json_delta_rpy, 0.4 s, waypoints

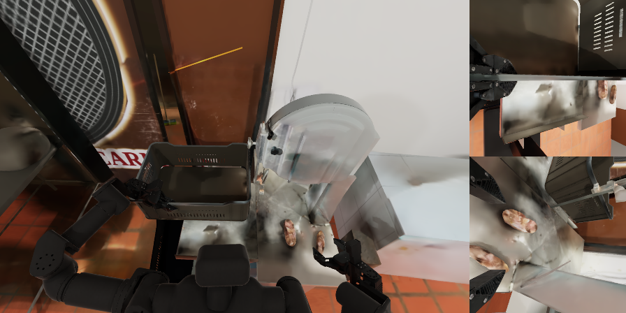R 265 -428 670, 74 34 -58, 39 -92 -3, 108. L 402 276 673, 2 -64 -77, -100 -2 0, 10. Camera -72 -46 1602, 67 3 -74, 4 -100 0

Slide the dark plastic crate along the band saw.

{"left": {"position": {"x": -112.9, "y": -12.5, "z": 0.0}, "rotation": {"roll": 0.0, "pitch": 0.0, "yaw": 8.3}, "grip": 0.00}}
